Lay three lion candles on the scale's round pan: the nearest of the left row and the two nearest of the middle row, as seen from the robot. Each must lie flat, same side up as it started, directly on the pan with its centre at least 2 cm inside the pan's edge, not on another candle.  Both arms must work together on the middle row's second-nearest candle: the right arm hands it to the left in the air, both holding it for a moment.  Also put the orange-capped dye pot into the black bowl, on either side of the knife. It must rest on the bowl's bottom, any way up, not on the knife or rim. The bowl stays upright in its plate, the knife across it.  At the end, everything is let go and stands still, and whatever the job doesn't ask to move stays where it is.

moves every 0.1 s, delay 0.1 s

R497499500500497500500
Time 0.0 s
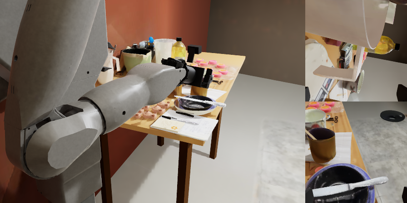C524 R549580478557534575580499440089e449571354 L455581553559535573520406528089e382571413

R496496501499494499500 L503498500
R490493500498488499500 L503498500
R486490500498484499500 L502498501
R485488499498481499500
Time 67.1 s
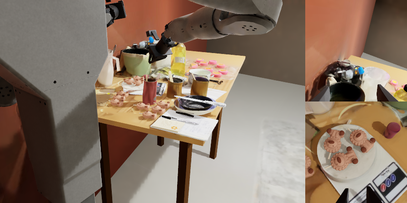C524 R502582545454572552576502565015e566521418 L464524559516491598597480483048e381580445

R518493497501498500500
R512493498
R510494499
R509495499501499500500
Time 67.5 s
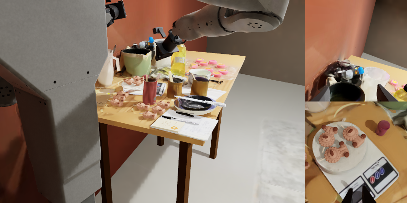C524 R508579544453571552575501566009e568519415 L464524559516491598597480483048e381580445

R508495499
R510496499500499500500
R510496499
R509496499501499499500
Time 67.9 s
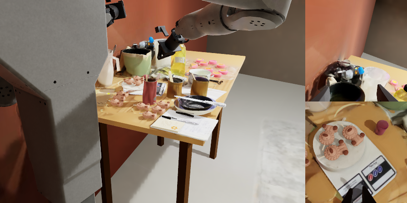C524 R510578544452571552574502567009e569517414 L464524559516491598597480483048e381580445

R505497500
R502499500
hold
hold
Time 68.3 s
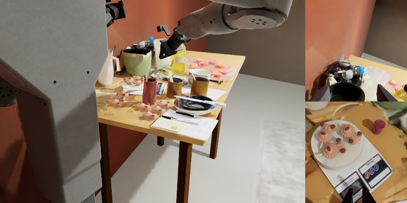C524 R512577544452570552574501568009e570517413 L464524559516491598597480483048e381580445

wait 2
R506503498499499499500e500499499
R519513494498497496500e501500497
R539526488495496492500e501500494
R559538479492495488500e502501490
R571545470489494486500e502501488
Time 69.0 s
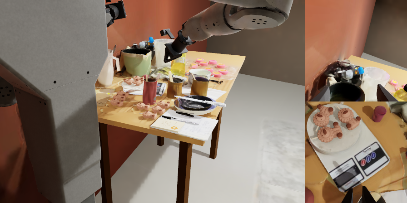C524 R521583541454576546569498573009e570516413 L464524559516491598597480483048e381580445

R574545463487494486500e502501487
R568542459486496488500e501502488
R555533462487497490500e501502490
R535520475491498494500e500501494
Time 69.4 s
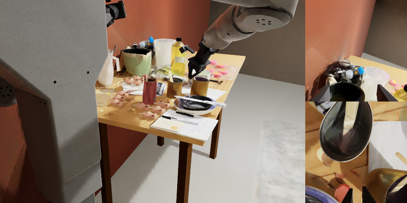C524 R548599527467590528562498579009e571516409 L464524559516491598597480483048e381580445

R515508490497500498500e500501497
R501502498
R496501500
R497501500
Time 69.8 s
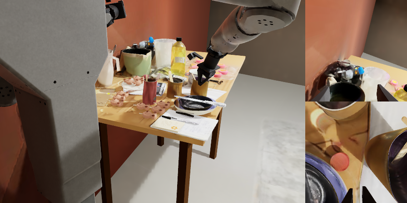C524 R556603522471593523561500579009e571516407 L464524559516491598597480483048e381580445

R498501500
R498501500
R498502499
hold
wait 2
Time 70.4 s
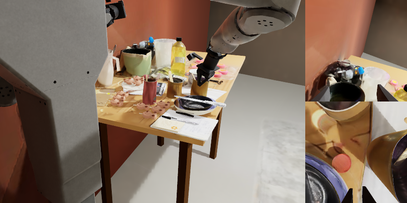C524 R555603522470593523561500579009e571517407 L464524559516491598597480483048e381580445

hold
R494507502497500496500
R487514504495500492500
R481517507494500491500
R476516509494499492500
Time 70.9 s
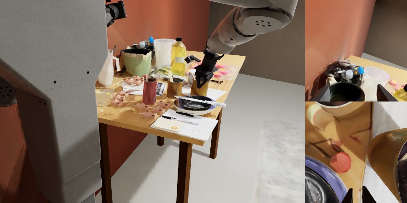C524 R554607522477595519563500578009e570518410 L464524559516491598597480483048e381580445

R486521507497499495500
R494527504e488521507
R500521500e490519499
R500517492
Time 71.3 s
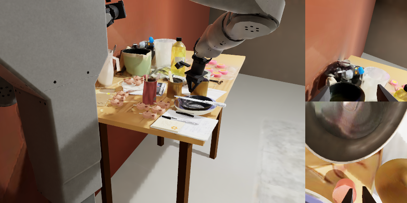C524 R548613526482597516561498579009e567522416 L464524559516491598597480483048e381580445

R497511491
R498505496
R498505496
R498505496
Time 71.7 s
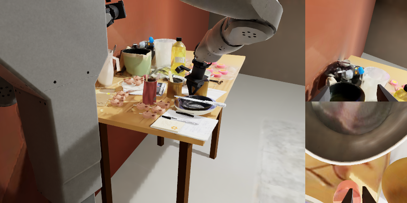C524 R547617524482597515562499579009e565525415 L464524559516491598597480483048e381580445

R495505498501502501500
R492504501502504502500
R489505501502504503500
R489505501501504504500
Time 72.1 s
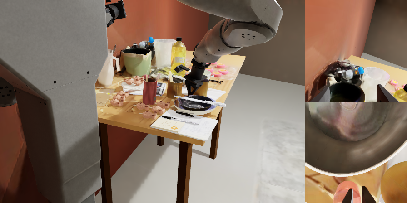C524 R546617525481596519564497577009e565526414 L464524559516491598597480483048e381580445

R489505501501504504500
R488505501502504503500
R488505501502504503500
R487505501502504504500
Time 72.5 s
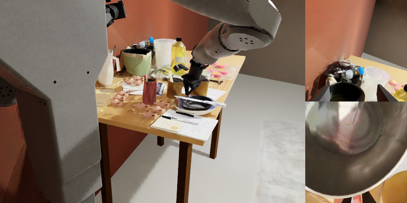C524 R543617527479595524569497572009e564528413 L464524559516491598597480483048e381580445

R493503500500503503500
R498501498
R501498499
R502496500
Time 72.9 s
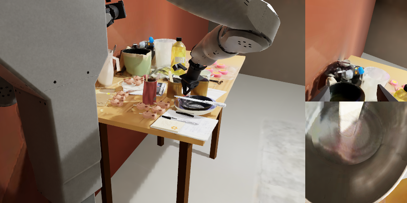C524 R541617528477594526571498570009e563530412 L464524559516491598597480483048e381580445

R503485500
R503474499
R502476497501506500536
R507485495502514499536
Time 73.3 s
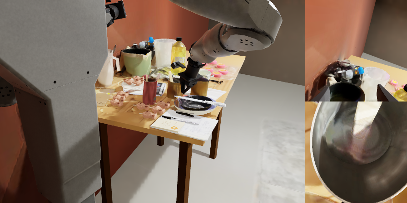C524 R539613527475594524572501570016e564529410 L464524559516491598597480483048e381580445

R505495490501517500523
R498503482498516502505
R495507481498515503500
R497503486499513502500
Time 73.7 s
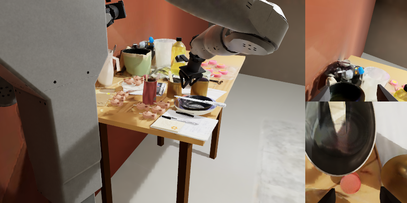C524 R541607525482593532585499552044e564531404 L464524559516491598597480483048e381580445

R499500491500510501500e499503488
R500500491500510501500e500501489
R503495494500512500500
R503495494500511500500
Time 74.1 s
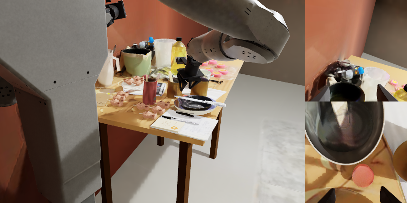C524 R541607522486593534593500537045e562534398 L464524559516491598597480483048e381580445

R498502493500505501500
R496506493
R500504496
hold
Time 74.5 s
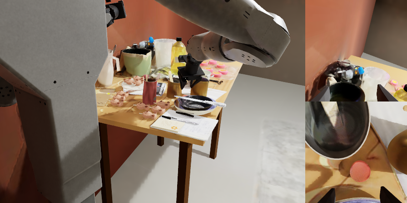C524 R541607521488593536595501530045e562535396 L464524559516491598597480483048e381580445

hold
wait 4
R500507501
R501514503
R500517505
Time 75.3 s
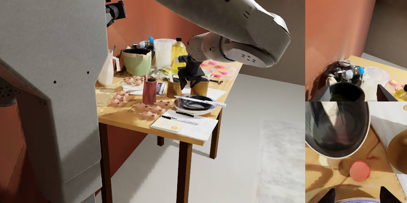C524 R542607521488592536595500530045e562535396 L464524559516491598597480483048e381580445

R497519505e501497513
R493516506e503494514
R496512506
R503503510
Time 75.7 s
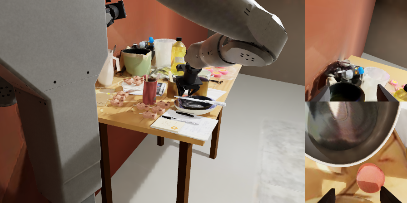C524 R539617520487593534595502531045e561535399 L464524559516491598597480483048e381580445

R502502507
R498504504e504492509
R497505504e505491511
R500504506
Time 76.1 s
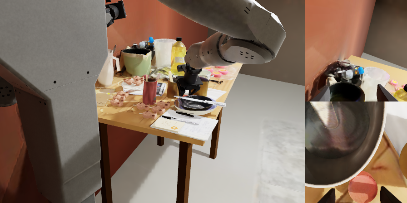C524 R540618522487593535595501531045e562535401 L464524559516491598597480483048e381580445

R503502509
R499505504
R498502503500500500495e503494507
R498500502500500500495e503493506
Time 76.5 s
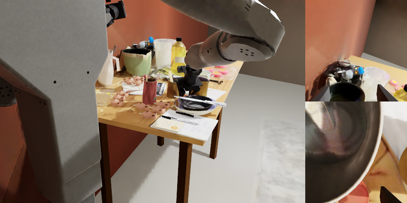C524 R540620524488593535595501530044e562533403 L464524559516491598597480483048e381580445

R501498502500500500490
R502497503500501500490
R500500501499500500490
R499500500499500500490
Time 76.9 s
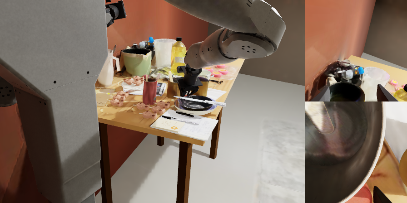C524 R540620524488593535595500531030e563532404 L464524559516491598597480483048e381580445

R499500501500500500490
R499500501500500500490
R499500500500500500495
R499500500500500500495
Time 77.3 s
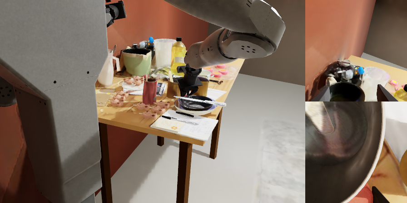C524 R540620524488593535595501530028e563532405 L464524559516491598597480483048e381580445

R500500500500500500495
R500500500500500500505
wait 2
R500496499
R500490499
R502479498
R502469498e513478496
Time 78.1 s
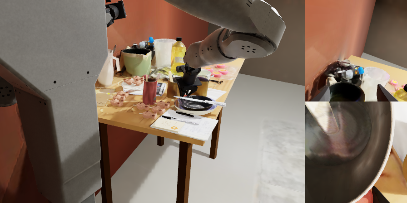C524 R539618524487593534595502531028e564531404 L464524559516491598597480483048e381580445

R506464493503504500500e515477487
R510460491505508499500
R510466481506513500500
R504482467504516501500
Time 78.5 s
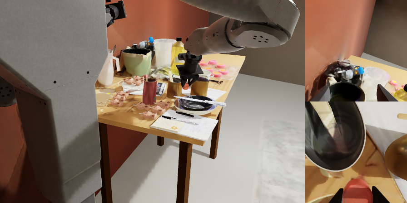C524 R541602524491591541597499523028e568525399 L464524559516491598597480483048e381580445

R498499458500517502500e503494460
R496507456498518503500e503492467
R501504462497518502500
R507496472500519499500
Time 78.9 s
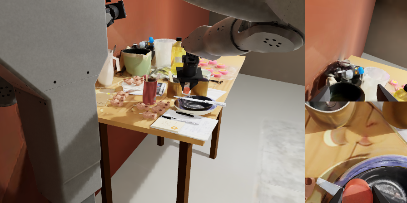C524 R540603508498591541600502498028e568524385 L464524559516491598597480483048e381580445

R505501470498518500500
R498508467497515502500e500494481
R496510472497511502500e502492487
R501503481498509500500
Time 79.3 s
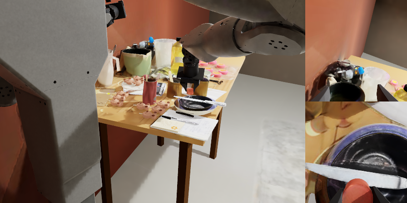C524 R541603497508592538597502475028e568524377 L464524559516491598597480483048e381580445

R507495490500508499500
R505496491500507499500
R502501488499506500500
R500503488499505500500
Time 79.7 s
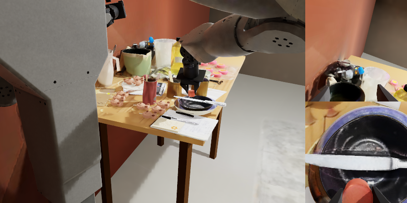C524 R543602494513592536594500465028e568522374 L464524559516491598597480483048e381580445

R500502491500504500500
R501501492500504500500
R501501492499504501500e503493498
R501502491499504500500e504492499
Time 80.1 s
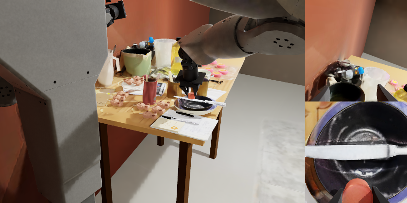C524 R543603490515593535591501459028e568522373 L464524559516491598597480483048e381580445

R502499495
R504495501
R503495503
R502498501
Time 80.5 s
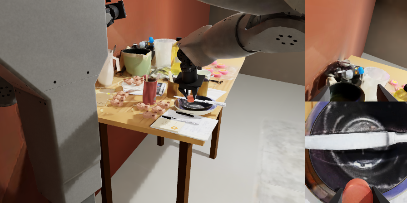C524 R542605487515593533590500457028e568521372 L464524559516491598597480483048e381580445

R502498500
R502498500
R502499500
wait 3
R508507504497498502500
R514514507495496503500
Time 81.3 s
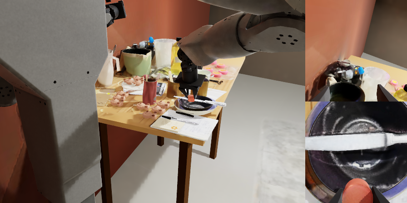C524 R542604487515593533591501457028e568520372 L464524559516491598597480483048e381580445

R515512506496498501500
R506513507
R498515506
R497513505e501501510
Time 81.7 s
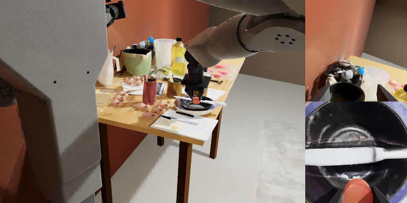C524 R548608490513594530591500459028e569521375 L464524559516491598597480483048e381580445

R500513502e502499509
R500511503
R504506507
R502507506
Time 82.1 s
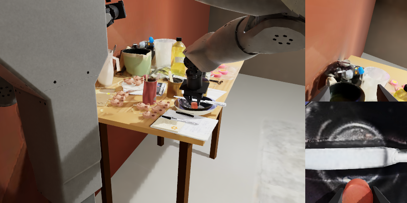C524 R547613490512595529591501460028e569522378 L464524559516491598597480483048e381580445

R499507502
R499507503
R500508504
R500507504
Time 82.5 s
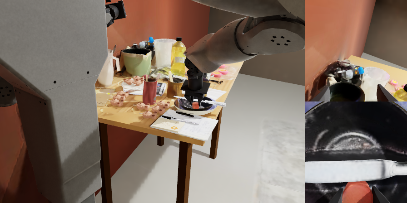C524 R549614492513595530591500459028e569522379 L464524559516491598597480483048e381580445

R499505503500499500514
R498503501500499501510
R498503499499500501506
R498503499
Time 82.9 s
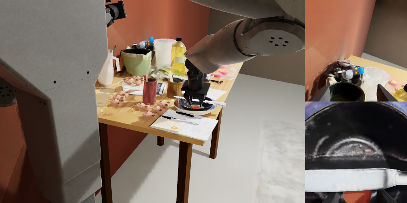C524 R549615494512594530591501460038e568523380 L464524559516491598597480483048e381580445

R498503499
R499502500
R499501499
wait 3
R499496499
R499492498
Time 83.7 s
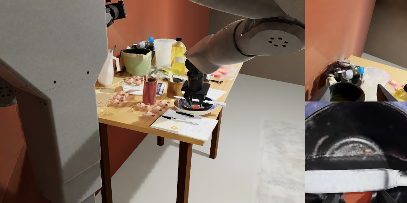C524 R549616493512595530591501459038e568523380 L464524559516491598597480483048e381580445

R499483495
R497475492
R499466490501500499516
R500459491501500499516
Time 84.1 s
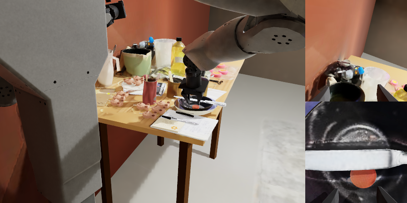C524 R546611490511595528592501460041e569521378 L464524559516491598597480483048e381580445

R500457491501500499536
R500457491501500499528e509473488
R500467493501500499526e508476493
R503473497501500499512
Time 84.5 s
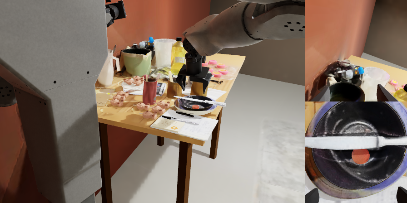C524 R544596487511595529592501460081e571514373 L464524559516491598597480483048e381580445

R504484500501500499506
R503495500
hold
hold
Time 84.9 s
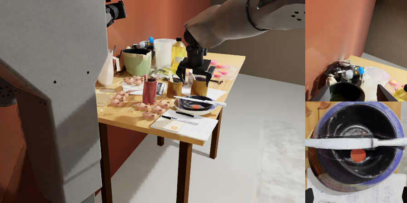C524 R546590487512595530592501460089e573510372 L464524559516491598597480483048e381580445

hold
hold
hold
hold
